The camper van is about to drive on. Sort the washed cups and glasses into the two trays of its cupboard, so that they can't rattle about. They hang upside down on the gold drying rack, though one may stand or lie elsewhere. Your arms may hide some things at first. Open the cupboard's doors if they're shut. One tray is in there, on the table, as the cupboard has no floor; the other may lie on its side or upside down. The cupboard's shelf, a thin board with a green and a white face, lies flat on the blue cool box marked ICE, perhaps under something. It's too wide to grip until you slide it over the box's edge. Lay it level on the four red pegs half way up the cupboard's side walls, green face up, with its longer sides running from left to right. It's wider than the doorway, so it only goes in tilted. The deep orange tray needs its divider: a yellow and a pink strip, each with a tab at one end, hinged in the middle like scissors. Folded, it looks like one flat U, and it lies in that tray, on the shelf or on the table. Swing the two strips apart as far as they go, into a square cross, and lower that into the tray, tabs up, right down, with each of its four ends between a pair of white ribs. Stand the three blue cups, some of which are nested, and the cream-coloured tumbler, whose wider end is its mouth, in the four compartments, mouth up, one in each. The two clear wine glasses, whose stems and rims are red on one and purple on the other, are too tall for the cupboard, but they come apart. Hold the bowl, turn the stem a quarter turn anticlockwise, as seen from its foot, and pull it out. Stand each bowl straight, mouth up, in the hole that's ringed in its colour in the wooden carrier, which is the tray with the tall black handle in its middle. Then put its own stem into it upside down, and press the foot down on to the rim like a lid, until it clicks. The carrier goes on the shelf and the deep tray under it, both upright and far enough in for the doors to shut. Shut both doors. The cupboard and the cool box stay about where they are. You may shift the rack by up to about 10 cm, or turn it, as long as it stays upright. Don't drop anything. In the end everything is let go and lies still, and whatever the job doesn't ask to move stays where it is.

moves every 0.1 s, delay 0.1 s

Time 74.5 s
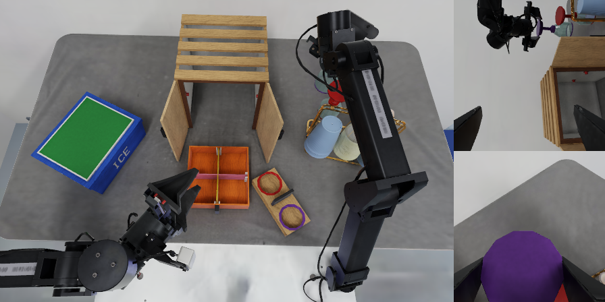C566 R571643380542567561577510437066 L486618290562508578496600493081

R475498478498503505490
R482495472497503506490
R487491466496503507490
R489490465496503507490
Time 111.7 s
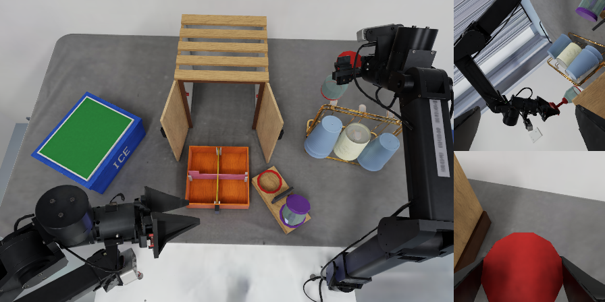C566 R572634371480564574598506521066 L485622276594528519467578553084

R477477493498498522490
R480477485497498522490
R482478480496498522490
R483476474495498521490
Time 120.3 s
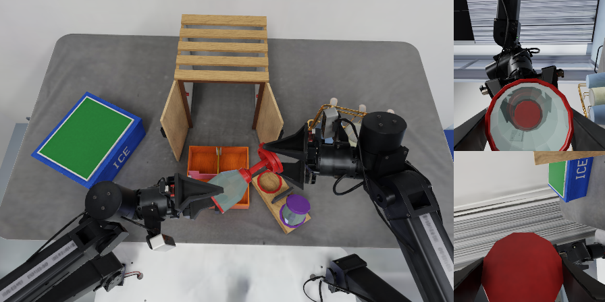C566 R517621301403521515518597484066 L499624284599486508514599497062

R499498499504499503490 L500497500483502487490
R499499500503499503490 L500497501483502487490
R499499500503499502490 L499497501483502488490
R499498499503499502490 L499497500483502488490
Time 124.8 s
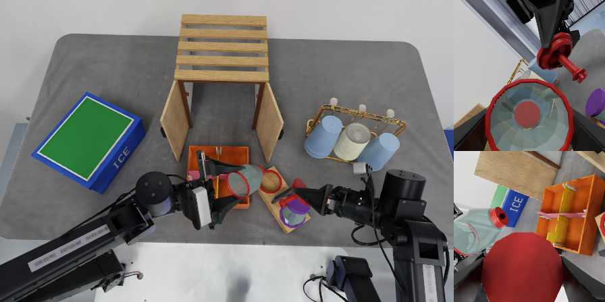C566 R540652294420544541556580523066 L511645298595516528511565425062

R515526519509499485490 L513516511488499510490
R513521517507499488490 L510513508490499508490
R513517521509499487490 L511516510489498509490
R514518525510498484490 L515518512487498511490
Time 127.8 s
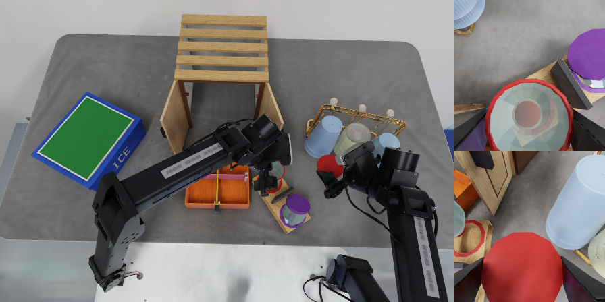C566 R566673316463574556585503552066 L532682315551586501502500400062

hold
hold
hold
hold
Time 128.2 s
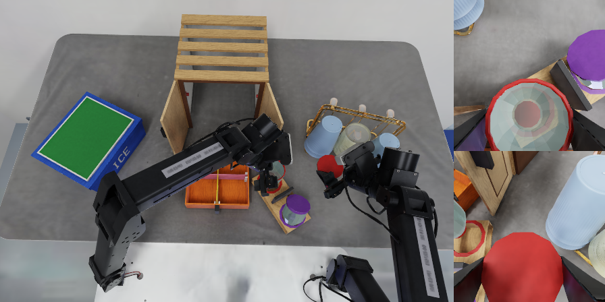C566 R566673316463574556585503552066 L533682315551586500502499400062

hold
R495500497500496500490 L501505500
R491500495500492500490 L502510500
R485500491500486501490 L501517500
R480500489501482501490 L501521500
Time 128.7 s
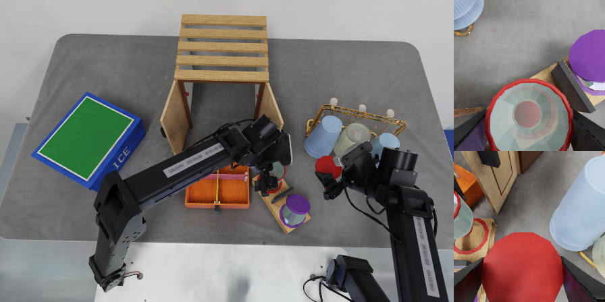C566 R564673315460574554582503557066 L533684315552586500502499400062

R477499486501479502490 L501521500
R476499485501478502490 L501519500
R477499484501479502490 L501516500
R478500484501480503490 L501514500
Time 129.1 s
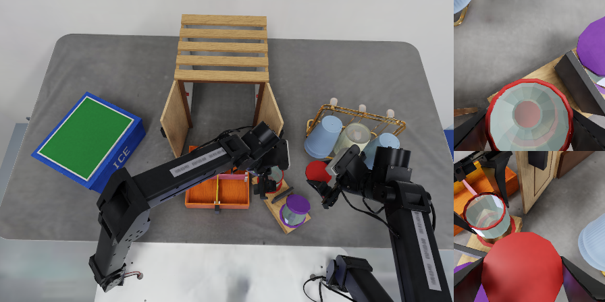C566 R555673310446573542563502577066 L533692315551586500502499400062

R481500486501483503490 L500511500
R484500488501486503490 L500509500
R490499492500491502490 L500506500
R494499495500496502490 L500506500
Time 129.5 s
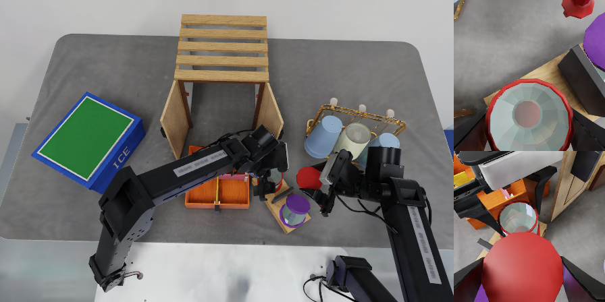C566 R550674307439571533549502587066 L533695315552586500502499400062

R497499497 L499504500
R497499498 L499503499
R497498498 L499502499500500500514
R497498498 L499502500500500500513
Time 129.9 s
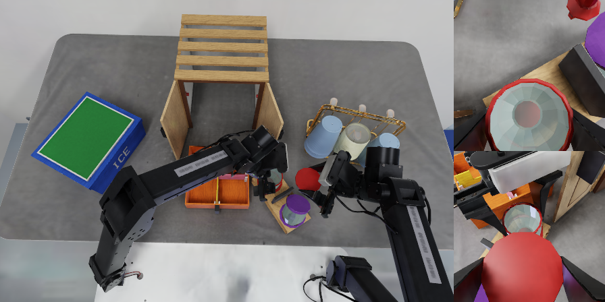C566 R550674307438571533549501587066 L533696315552586500502499400063

R498499498 L499501500500500500510
L498501499
L498502499
hold
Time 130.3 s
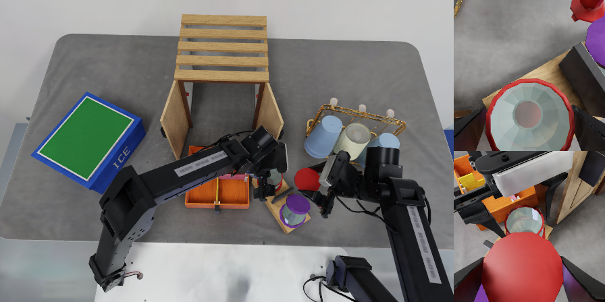C566 R550673306437570533548503588066 L533696315552586500502499400074

hold
hold
L499493500
L498487500
L493480500
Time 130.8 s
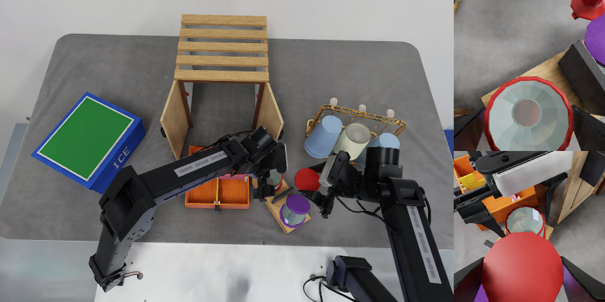C566 R549673306437570532548503588066 L533695315552586500502499400074

L490477499
L479480498
L470485497
L466493498
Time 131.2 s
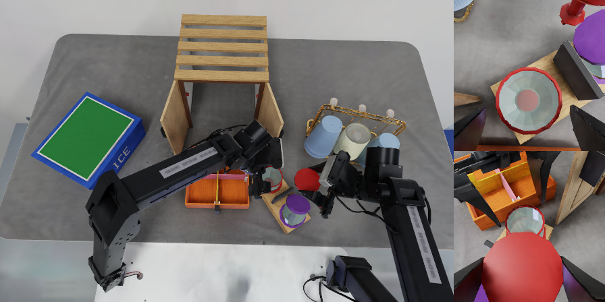C566 R549673306437570532548503588066 L526687315552585501503499400074

L471499499
L477501498
L482500498
L489498499
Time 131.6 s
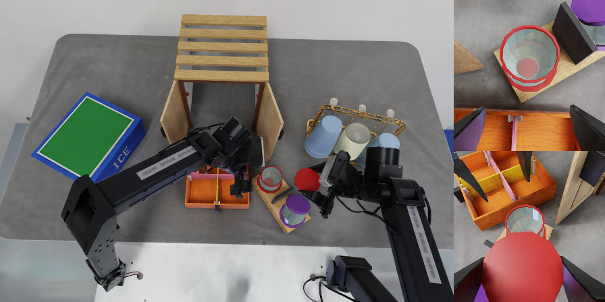C566 R549673306437570532548503588066 L516687315551586500503498400074

L492499500
L492500500
L492500500
L493499499
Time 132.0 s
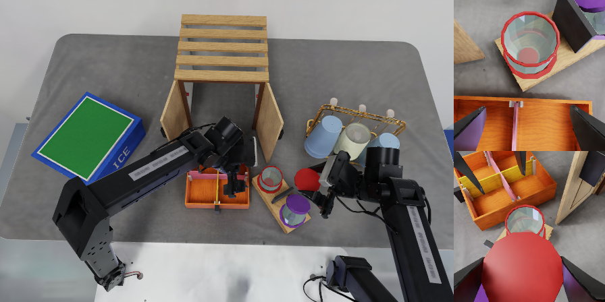C566 R550673306437570532548503588066 L512687315552586500503498400074

L493499499
L493500500
L493500500
L496499499
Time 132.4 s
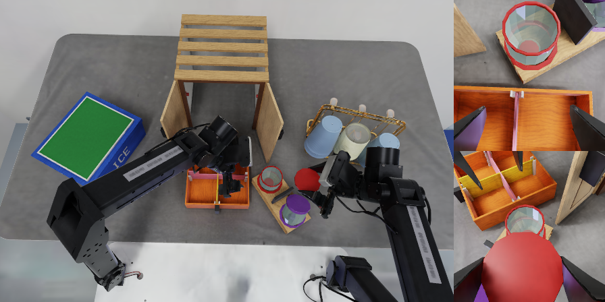C566 R550673306437570532548503588066 L510687316552586500503498400074

hold
hold
hold
hold
R494500503 L495490503502501501500
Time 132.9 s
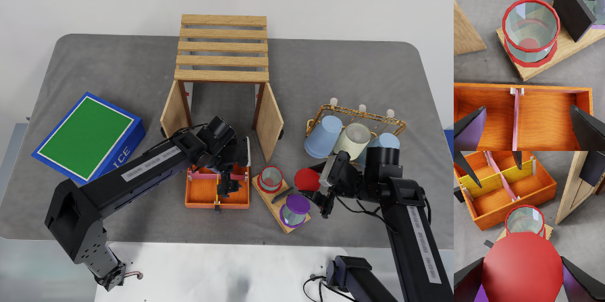C566 R550673306437570532548503588066 L509687315552585500502499400074

R488500506 L489481507503501502500
R484501510 L483473511505501503500
R483502512 L478471512506501504500
R485502512 L479475510506502505500
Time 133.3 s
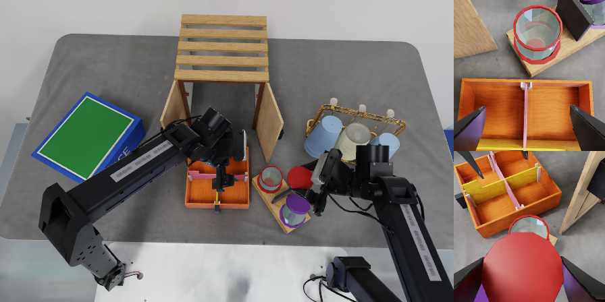C566 R543673308436570531545503589066 L504678319551586504501504400074

R485502513 L479475509505502505500
R484502513 L477474508505502505500
R483502514 L475472509506502505500
R485503513 L473473508506502505500
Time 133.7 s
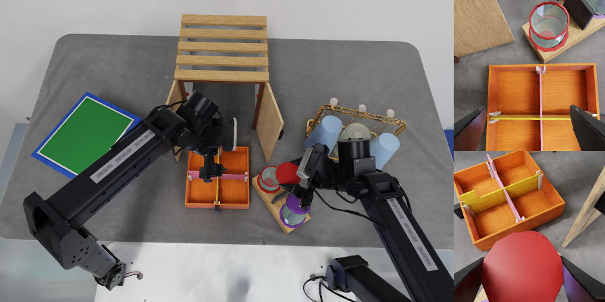C566 R536674311436570530546503589066 L497667323548587509498512401074

R488506512 L472474508506502506500
R489507512 L471474507506502506500
R492512510 L470475506506503506500
R495515508 L469476505505503506500
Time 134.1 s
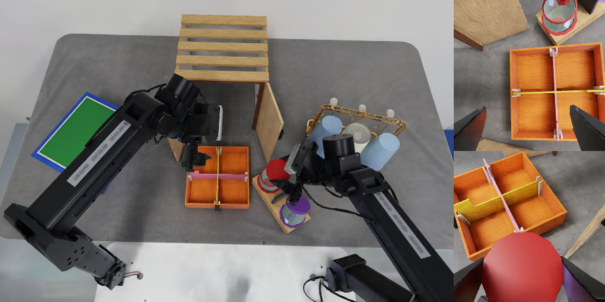C566 R532677314436571530546503589066 L488657326544588515495519402074

R497516507 L469477505505502506500
R499515506 L468479504505502506496
R500515506 L466481504505503506500
R501515505 L466482504505503506500
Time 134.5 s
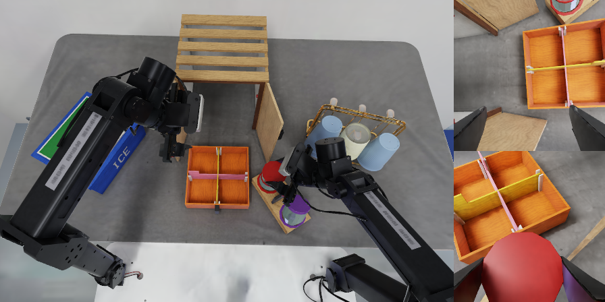C566 R530684315436571530546504589066 L476647330540589521491527404071

R501513505 L464486504504503506500
R501510505 L462490504503503507500
R501508505 L463493504503503507500
R501507505 L464499505502504507500
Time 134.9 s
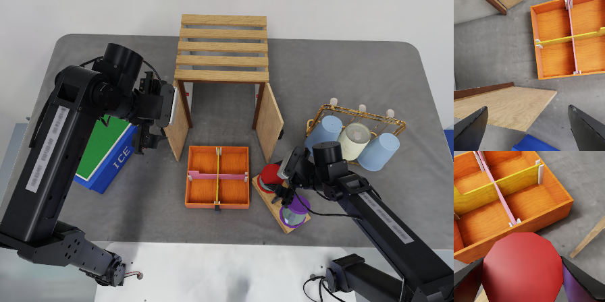C566 R530688315436571531546503589066 L462641333535590526486532406071

R501506505 L462504506501504508500
R501505504 L462506506501504508500
R502506503 L463510506500503508495
R502506503 L464514506499503508495
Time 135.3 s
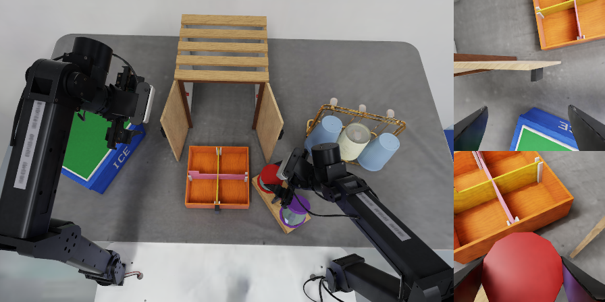C566 R530690315436570531546503589066 L450642335529592527481533408070

R502506503 L463516506499503508500
R502506502 L463516506498503508500
R502507501 L464516507498503508500
R503507501 L464517507498504508500
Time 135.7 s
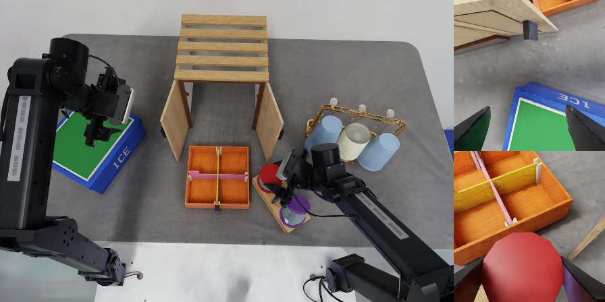C566 R530690316435569532546502589066 L434648339521594526475531408066

R503506501 L478512504499503506500
R503505502 L478512504498502506500
R503505502 L472514505498502507500
R502505501 L462517506497502508500
